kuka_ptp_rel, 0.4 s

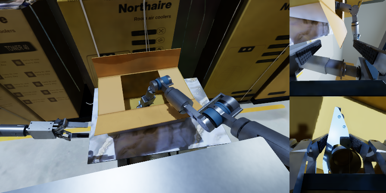R joints 151 -100 -116 -16 20 60 -3, 605 -114 35, 27 10 -96, 33 -94 -1, 58. L joints -96 -76 88 -98 -91 98 -13, 357 179 318, -8 -96 -26, -2 -26 97, 92. Torso joints 147. Base. Head -12 52. Camera 51 -12 893, 61 -12 -78, -20 -98 0

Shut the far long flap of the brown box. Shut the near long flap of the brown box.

R: PTP_REL {A1 -1.27, A2 1.43, A3 0.07, A4 -9.55, A5 -0.51, A6 7.15, A7 1.35}
R: GRIP(86.4)
L: GRIP(92.3)
